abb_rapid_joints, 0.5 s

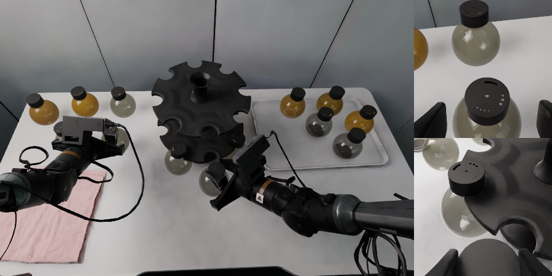R joints 46 94 -27 1 -32 2, 273 -27 134, 61 62 -49, 69 -72 -5, 40. L joints -5 93 -26 2 -32 -2, 383 264 132, 86 -11 -50, -13 -99 1, 63. Camera 1 16 687, 55 -3 -84, -3 -100 2
T_ROB_R: MoveAbsJ [46.1,93.8,-27.4,1.2,-31.6,2.2], vmax, fine, tool0;
T_ROB_R: g_MoveTo 40.3;
T_ROB_L: MoveAbsJ [-5.2,93.4,-26.1,2.4,-32.4,-1.7], vmax, fine, tool0;
T_ROB_L: g_MoveTo 63.3;

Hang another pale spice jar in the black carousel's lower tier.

T_ROB_R: MoveAbsJ [43.2,98.8,-31.7,0.2,-33.7,2.4], vmax, fine, tool0;
T_ROB_R: g_MoveTo 35.0;
T_ROB_L: g_MoveTo 64.4;
